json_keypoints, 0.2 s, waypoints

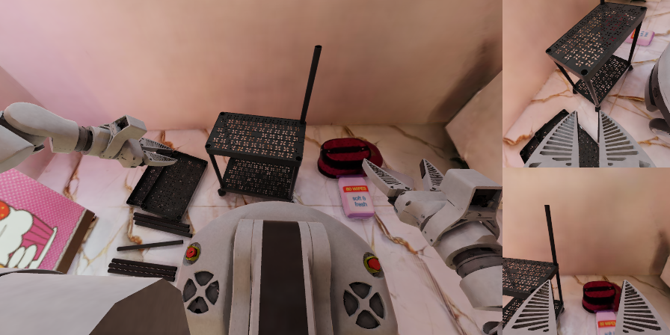R 339 -263 539, 94 -1 -35, 0 -100 2, 119. L 434 365 429, 44 -38 -81, -83 -52 -21, 35. Base. Head 5 55. Camera 39 32 950, 56 9 -82, 7 -100 -6
{"right": {"points": [227.1, -262.3, 580.9, 339.2, -193.6, 537.1, 339.5, -332.3, 540.0]}, "left": {"points": [381.1, 410.5, 526.8, 411.4, 350.9, 423.5, 456.8, 379.6, 434.8]}, "base": [0.0, 0.0, 0.000], "head": [0.096, 0.966]}

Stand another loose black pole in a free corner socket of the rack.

{"right": {"points": [227.1, -262.3, 580.9, 339.2, -193.6, 537.1, 339.5, -332.2, 540.0]}, "left": {"points": [357.5, 443.1, 502.9, 378.3, 393.2, 392.2, 427.1, 418.7, 404.2]}, "head": [0.096, 0.965]}
